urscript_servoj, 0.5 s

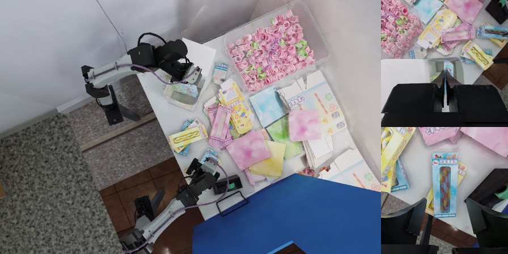R joints 19 91 61 -25 -8 -19, 355 -173 105, 50 33 -81, 63 -78 7, 86. L joints -6 103 124 -66 29 28, 423 205 336, 57 -54 -63, -70 -71 -2, 2. Camera 339 -25 1284, 2 6 -100, 94 -33 0
servoj([0.3303, 1.5839, 1.0726, -0.4426, -0.1448, -0.3244]) # right
rq_move(3) # right
servoj([-0.0967, 1.8064, 2.1597, -1.1489, 0.5005, 0.4913]) # left
rq_move(250) # left

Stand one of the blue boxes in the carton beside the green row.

rq_move(0) # right
servoj([-0.1156, 1.8876, 2.2360, -1.2398, 0.5056, 0.5394]) # left
rq_move(255) # left
